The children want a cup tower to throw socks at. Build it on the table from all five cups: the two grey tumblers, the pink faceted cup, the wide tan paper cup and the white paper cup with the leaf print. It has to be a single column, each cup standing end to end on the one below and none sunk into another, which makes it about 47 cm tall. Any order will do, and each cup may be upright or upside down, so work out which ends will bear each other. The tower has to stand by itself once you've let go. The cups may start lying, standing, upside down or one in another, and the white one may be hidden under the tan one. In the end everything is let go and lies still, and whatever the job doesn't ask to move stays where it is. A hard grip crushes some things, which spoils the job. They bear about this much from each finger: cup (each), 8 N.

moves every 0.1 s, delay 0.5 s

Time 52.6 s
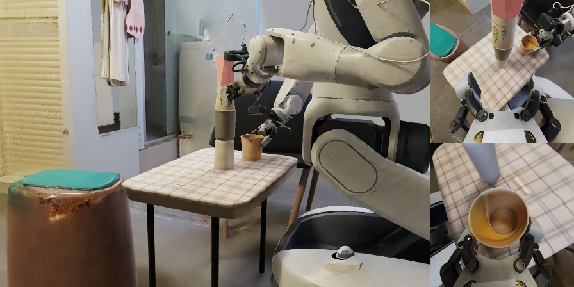C511 R537571597439558446444515581092e613464642 L520524538471556577592495538108e595498438

R498490500e511500501
hold
hold
hold
hold
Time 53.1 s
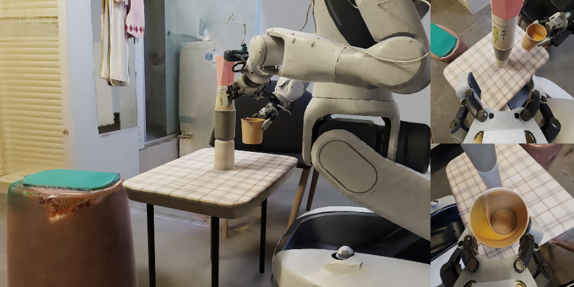C511 R537555597438558447444515581092e621456645 L520524538471556577592495538108e595498438

R500480499500501500500
R499460499
R493442497499502502500
R491435495499502502500
R489433491500502502500
R487433490500502503500e529497496
R486433488500501503500e522499496
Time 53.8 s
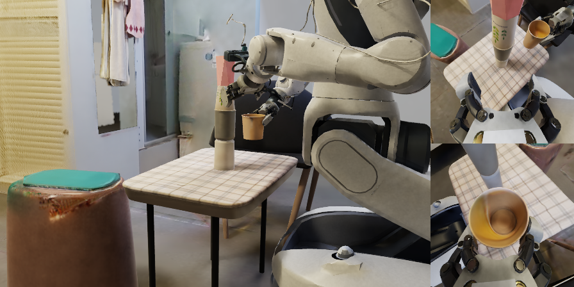C511 R538549597438559447445515582092e629454646 L520524538471556577592495538108e595498438

R487435488
R487435487500501503500
R486435488500502503500
R487436487
R487436487501501502500
